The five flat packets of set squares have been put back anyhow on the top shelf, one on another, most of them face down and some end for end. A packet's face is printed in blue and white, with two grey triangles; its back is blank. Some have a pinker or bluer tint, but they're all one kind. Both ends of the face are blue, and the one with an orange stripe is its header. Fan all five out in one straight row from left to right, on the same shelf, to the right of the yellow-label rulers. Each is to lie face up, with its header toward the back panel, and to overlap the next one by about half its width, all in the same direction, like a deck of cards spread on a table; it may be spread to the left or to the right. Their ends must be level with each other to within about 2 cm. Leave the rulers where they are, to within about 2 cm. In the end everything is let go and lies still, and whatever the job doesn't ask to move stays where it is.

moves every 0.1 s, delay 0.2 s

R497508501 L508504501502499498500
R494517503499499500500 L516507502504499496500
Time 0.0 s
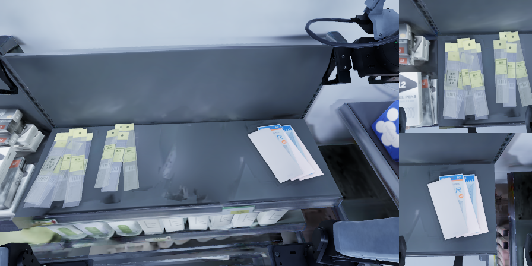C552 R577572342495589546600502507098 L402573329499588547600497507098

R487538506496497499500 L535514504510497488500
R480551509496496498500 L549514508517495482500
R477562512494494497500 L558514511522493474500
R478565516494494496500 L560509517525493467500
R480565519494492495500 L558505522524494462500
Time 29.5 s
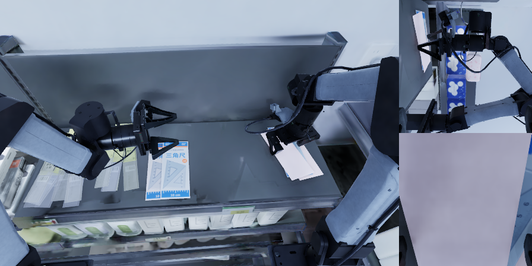C552 R572646349501600500594499533097 L489609339598500520500400504097

R500505495
R500505495
R500505495
R500505495
R500505495
R500505495
R500505495
R500505495
R500505495498500499500
R500505496498500499478
R500505495498500499478
R498504494497501500488
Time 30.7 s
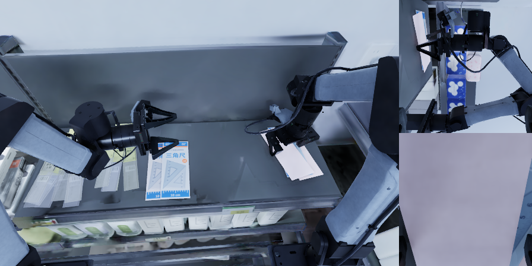C552 R572647349502600500594498533093 L489609339598500520500400504097

R496504493497501501495
R496504493497500501495
R496504493497500502495
R496495493497500502505
R496486493497500502500
R492465493502505506500
R489444494507510510500
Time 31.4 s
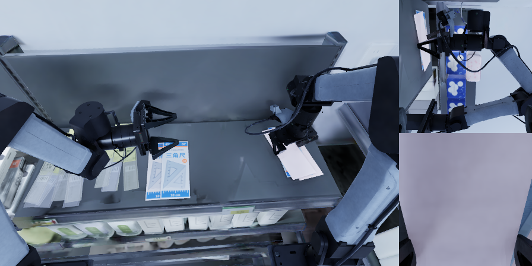C552 R573647349504600500594496533081 L489609339598500520500400504097

R480431497517518520500
R472427502525524529500
R464437501526526538500
R456450499523525544500
R446458501519520550500
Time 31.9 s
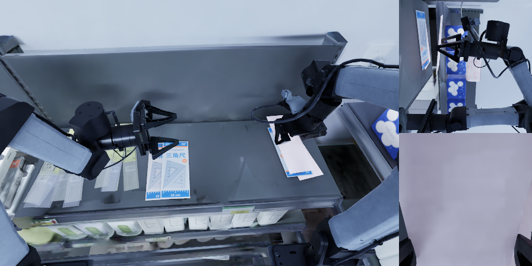C552 R568631347489598515598508519081 L489609339598500520500400504097

R439457506518516553500
R434454508515510555500
R430452509513506557500
R425452507509498556500
R421451504507492555500
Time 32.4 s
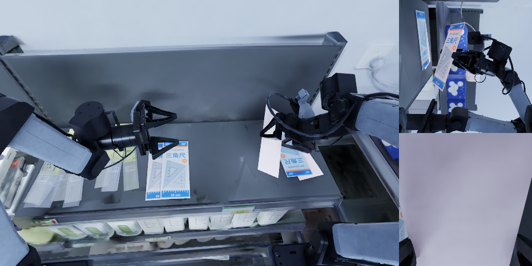C552 R550623342446576536581558499081 L489609339598500520500400504097

R419450503505486551500
R419452502503481548500
R420454500501477543500
R421454499501474539500
R428455496503473533500
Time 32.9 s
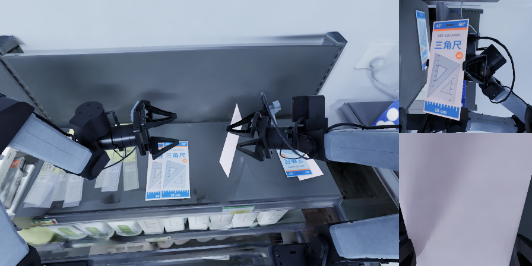C552 R521620340411537526537593495081 L489609339598500520500400504097

R434457494504473529500
R451455497507478523500
R470454499511484518500
R486457499512490513500
R493467498511493509500
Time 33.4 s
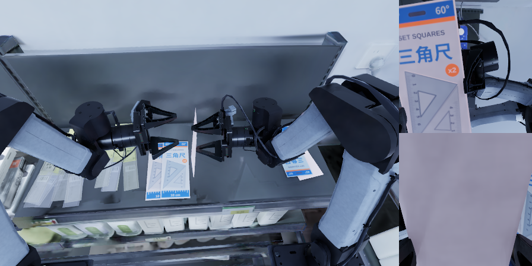C552 R497619338401510498510599487081 L489609339598500520500400504097

R496475498509495506500
R497479498508496505500
R497480499508497504500
R497481500508497504500
R497483500507498503500
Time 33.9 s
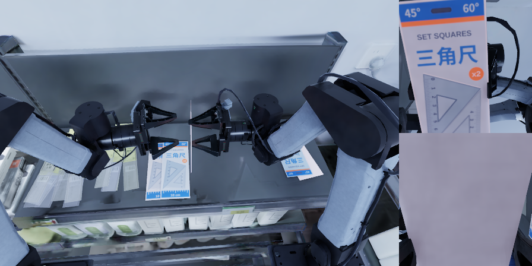C552 R495614338400504494504600491081 L489609339598500520500400504097

R498487500505499503500
R499491499503499502500
R500493499
R500495500
R500497500
